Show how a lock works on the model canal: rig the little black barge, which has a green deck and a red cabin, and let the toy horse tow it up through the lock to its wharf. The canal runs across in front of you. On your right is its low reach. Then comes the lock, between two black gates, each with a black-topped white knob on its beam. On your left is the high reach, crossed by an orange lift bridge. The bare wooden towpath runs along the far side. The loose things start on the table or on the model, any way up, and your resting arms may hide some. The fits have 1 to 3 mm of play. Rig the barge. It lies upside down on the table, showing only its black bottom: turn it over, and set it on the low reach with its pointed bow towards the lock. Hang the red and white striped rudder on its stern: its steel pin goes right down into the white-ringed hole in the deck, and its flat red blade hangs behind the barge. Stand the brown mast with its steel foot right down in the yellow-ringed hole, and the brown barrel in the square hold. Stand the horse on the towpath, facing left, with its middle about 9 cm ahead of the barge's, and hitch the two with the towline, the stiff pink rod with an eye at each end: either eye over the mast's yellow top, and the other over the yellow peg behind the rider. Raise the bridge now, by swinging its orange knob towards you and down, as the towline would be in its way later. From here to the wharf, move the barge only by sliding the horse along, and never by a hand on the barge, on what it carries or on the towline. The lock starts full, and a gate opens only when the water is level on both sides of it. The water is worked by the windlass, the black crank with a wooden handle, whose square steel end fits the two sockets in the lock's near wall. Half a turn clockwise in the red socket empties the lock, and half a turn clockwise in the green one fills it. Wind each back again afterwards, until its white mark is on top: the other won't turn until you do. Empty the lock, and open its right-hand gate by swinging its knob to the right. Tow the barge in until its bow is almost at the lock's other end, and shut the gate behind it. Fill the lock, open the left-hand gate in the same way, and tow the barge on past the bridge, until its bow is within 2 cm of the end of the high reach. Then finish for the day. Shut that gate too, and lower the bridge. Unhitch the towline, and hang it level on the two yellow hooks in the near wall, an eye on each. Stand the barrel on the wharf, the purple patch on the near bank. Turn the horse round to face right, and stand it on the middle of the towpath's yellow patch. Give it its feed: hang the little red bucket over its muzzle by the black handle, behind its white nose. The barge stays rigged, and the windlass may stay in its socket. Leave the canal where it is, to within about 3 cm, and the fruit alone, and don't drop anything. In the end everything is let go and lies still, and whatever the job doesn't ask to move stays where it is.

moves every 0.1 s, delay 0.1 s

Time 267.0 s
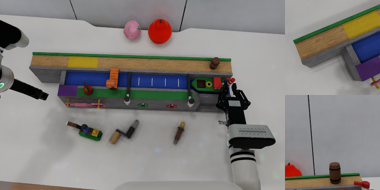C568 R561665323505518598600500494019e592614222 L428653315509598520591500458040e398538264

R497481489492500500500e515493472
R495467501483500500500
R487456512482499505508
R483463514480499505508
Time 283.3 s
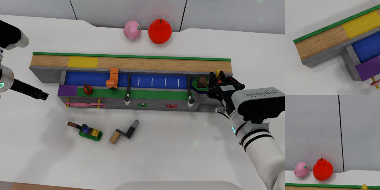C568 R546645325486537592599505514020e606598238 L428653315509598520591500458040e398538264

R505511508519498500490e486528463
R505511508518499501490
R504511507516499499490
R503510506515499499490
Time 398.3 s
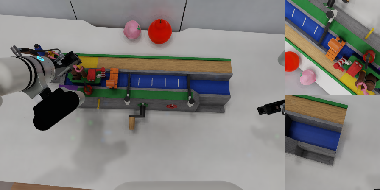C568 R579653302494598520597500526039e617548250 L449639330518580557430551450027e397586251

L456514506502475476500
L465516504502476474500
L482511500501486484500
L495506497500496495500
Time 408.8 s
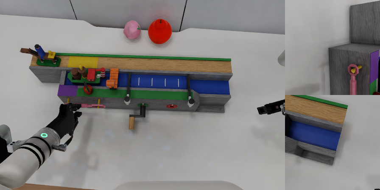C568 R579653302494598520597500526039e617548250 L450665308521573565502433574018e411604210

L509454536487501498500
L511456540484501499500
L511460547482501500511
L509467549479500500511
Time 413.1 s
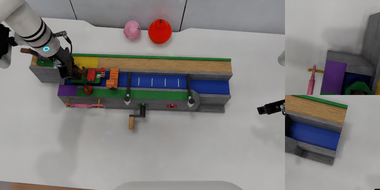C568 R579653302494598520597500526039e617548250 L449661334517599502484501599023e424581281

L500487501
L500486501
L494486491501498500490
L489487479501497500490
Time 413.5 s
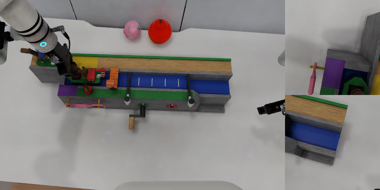C568 R579653302494598520597500526039e617548250 L450655334518598503483500599023e421580280

L482500473499497500490
L483510475499497500490
L489516482
L493519488e489507487
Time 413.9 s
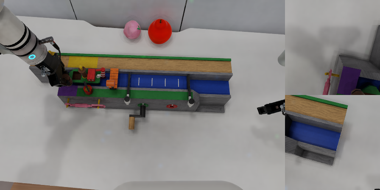C568 R579653302494598520597500526039e617548250 L444657324517598503480500598023e414584274

L497513495e493502493
L498503499
hold
hold
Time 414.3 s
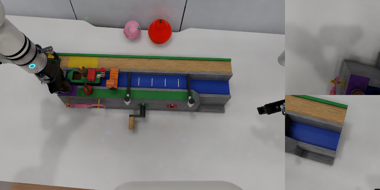C568 R579653302494598520597500526039e617548250 L444660323517598503480500598023e412585271

hold
L499502500500502500490
L498504500501505500490
L498504500500503500490
L499504499
L501502500
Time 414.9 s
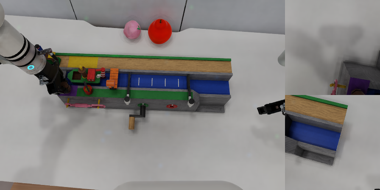C568 R579653302494598520597500526039e617548250 L443662323517598503483500599023e412586271

hold
L500500500
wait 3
L500500500500500500515
L500500500500500500515
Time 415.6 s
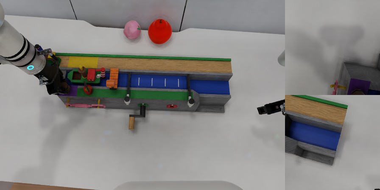C568 R579653302494598520597500526039e617548250 L443662323517598503484500599026e412585271

L500500500500500500511
hold
hold
hold
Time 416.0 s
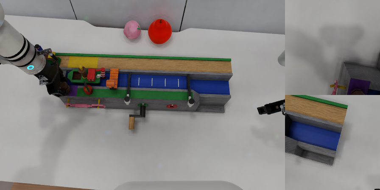C568 R579653302494598520597500526039e617548250 L443662323517598503484500599037e411585271

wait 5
L499490500
L497480500
L495475501
L495475501
L493481507505511505500
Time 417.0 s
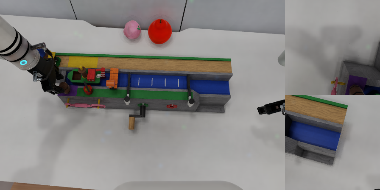C568 R579653302494598520597500526039e617548250 L441653322518598502484501599037e410582272

L491487514509523510500
L491488518509527513500
L491487520509527514500e499481508
L492486520509527514495e499481507
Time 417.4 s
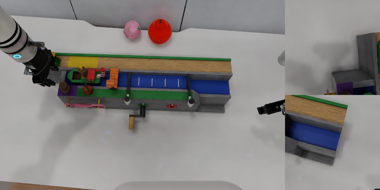C568 R579653302494598520597500526039e617548250 L437649328503599510523490597037e410577274

L491485520508527514495
L490487520506527515495
L491487520505527516500
L492486520504526516500
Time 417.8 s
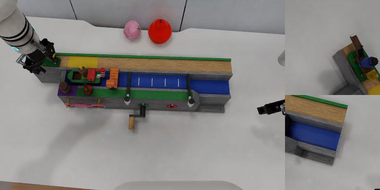C568 R579653302494598520597500526039e617548250 L433645335487597520562492578031e411571277

L493486519504526516500
L497491513503514509500
L500495506501503502500e500492502
L499498502e499493501
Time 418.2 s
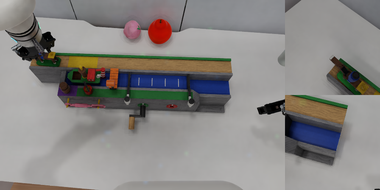C568 R579653302494598520597500526039e617548250 L431642339479594526578500562031e412568279

L500497502
L500498502
L501499501
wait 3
L495504507
L490508513
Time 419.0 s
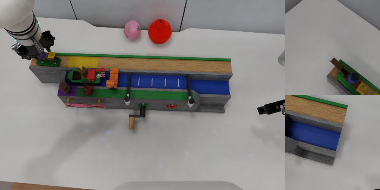C568 R579653302494598520597500526039e617548250 L431642341479594527579500562031e412567279

L488510515501500500500
L490510515
L492514510
L495519506
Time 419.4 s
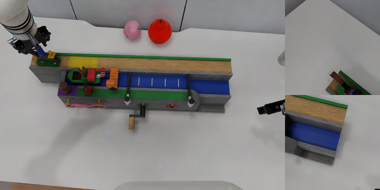C568 R579653302494598520597500526039e617548250 L426646347479594528579499562031e413569280

L498519504
L496517502
L497512501
L497509500
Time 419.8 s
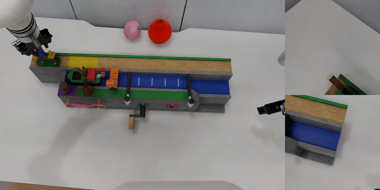C568 R579653302494598520597500526039e617548250 L425652349479594528579499562031e415571280

L498506499
L498503499
L499502499
L499502499
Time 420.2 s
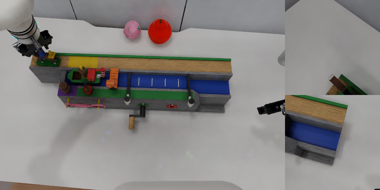C568 R579653302494598520597500526039e617548250 L425653349479594528579499562031e415572280

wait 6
L500500500500500501476
L500500500500500501476
L501499500500500500487
L501499500500500500492
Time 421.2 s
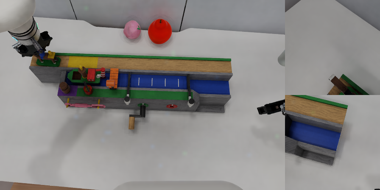C568 R579653302494598520597500526039e617548250 L425653348479594528579500562017e415572280

L501499500500500500492
L501499500500500500492
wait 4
L500488500
L500475500
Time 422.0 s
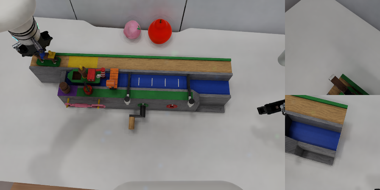C568 R579653302494598520597500526039e617548250 L425652348479594527579500562017e415571280

L480476492499485497490
L461483484498470495490
L455490471496463496490
L463493465497461495490
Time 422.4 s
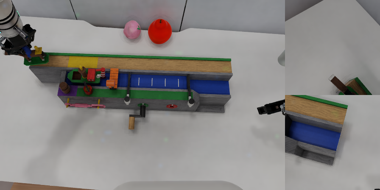C568 R579653302494598520597500526039e617548250 L414644342477596517551497586017e412567279

L475499459497462497490e486491492
L480504454496461499490e487494491
L495513454497463500490
L503522453497463502490
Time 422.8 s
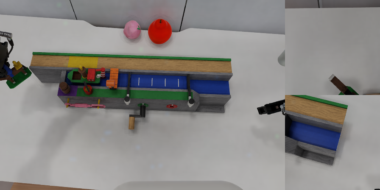C568 R579653302494598520597500526039e617548250 L407645324475597499494499600017e409567277

L514535457497467502490
L519541463497470503490
L524544470496475503490e517524504
L525543477497479503490e521521506
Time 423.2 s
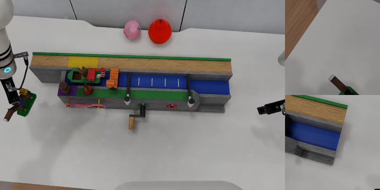C568 R579653302494598520597500526039e617548250 L413661308474595483449501586017e411575276

L524537488499485502490
L520533492499489502490
L512528495499493502490
L509524497499497501490
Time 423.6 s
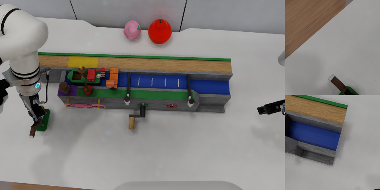C568 R579653302494598520597500526039e617548250 L421674304475594477433501574017e419582278

L504513499
L502504500
hold
L498501501
